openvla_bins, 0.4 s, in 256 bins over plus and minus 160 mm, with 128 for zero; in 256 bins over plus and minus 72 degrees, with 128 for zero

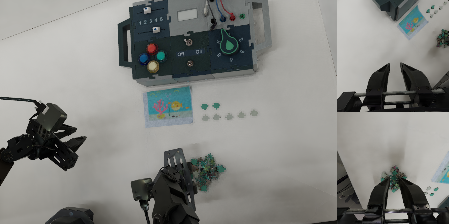R 56 170 831, 29 8 95, -21 -97 15, 20. L -235 62 824, 49 -17 85, 73 61 -30, 30. Camera 859, -29 -7 -95

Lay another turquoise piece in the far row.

135 114 125 112 123 74 55 128 128 128 128 128 128 112
